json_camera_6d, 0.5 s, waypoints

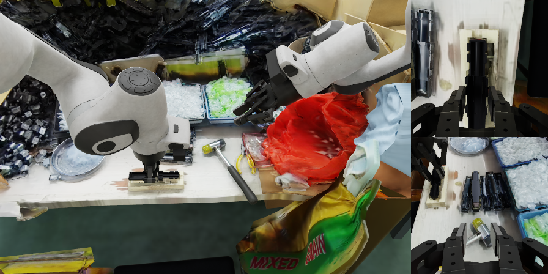R 88 -55 855, -75 44 49, 2 -72 69, 28. L -127 86 852, -5 55 83, 3 83 -55, 25. Camera 727, -2 -69 -72
{"right": {"position": [0.088, -0.055, 0.855], "rotation": [-0.660, -0.528, -0.535, 0.022, -0.725, 0.688], "gripper": 0.028}, "left": {"position": [-0.127, 0.086, 0.852], "rotation": [0.998, -0.001, 0.058, 0.033, 0.833, -0.552], "gripper": 0.025}}

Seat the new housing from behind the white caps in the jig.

{"right": {"position": [0.088, -0.055, 0.855], "rotation": [-0.660, -0.527, -0.535, 0.022, -0.725, 0.688], "gripper": 0.028}, "left": {"position": [-0.127, 0.091, 0.862], "rotation": [0.999, -0.033, 0.026, 0.042, 0.829, -0.557], "gripper": 0.000}}
